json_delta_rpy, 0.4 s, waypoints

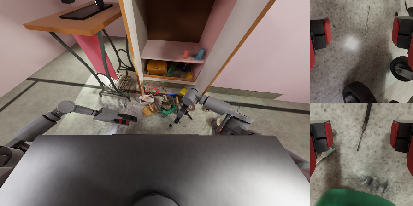R 505 -251 53, 0 0 -100, -81 58 0, 106. L 427 223 158, 6 -69 -73, -6 -73 68, 106. Base. Camera 139 1 931, 54 0 -84, 0 -100 0

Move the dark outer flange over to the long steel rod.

{"right": {"position": {"x": 0.1, "y": 0.0, "z": 0.8}, "rotation": {"roll": 0.0, "pitch": -0.3, "yaw": -0.2}}, "left": {"position": {"x": -0.1, "y": 0.0, "z": 0.1}, "rotation": {"roll": -0.2, "pitch": -0.2, "yaw": -0.3}}, "base": {"forward": -13.4, "left": -12.4, "turn_left": 0.0}}
